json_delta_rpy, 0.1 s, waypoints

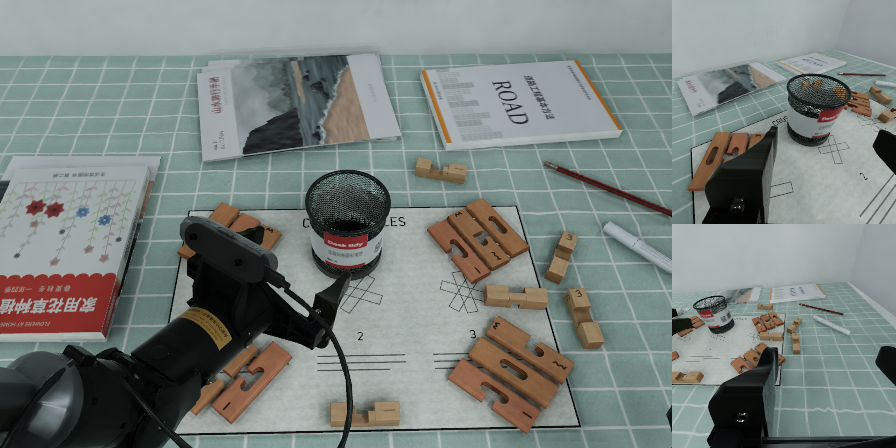R 178 -276 142, 95 8 -31, 6 -99 -8, 100. L 356 69 94, 79 -52 -33, -55 -84 0, 100. Camera 30 35 560, 62 -1 -78, -1 -100 0

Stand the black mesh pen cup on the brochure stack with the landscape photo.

{"left": {"position": {"x": 2.3, "y": -2.9, "z": 4.4}, "rotation": {"roll": -0.6, "pitch": -0.8, "yaw": 0.0}}}
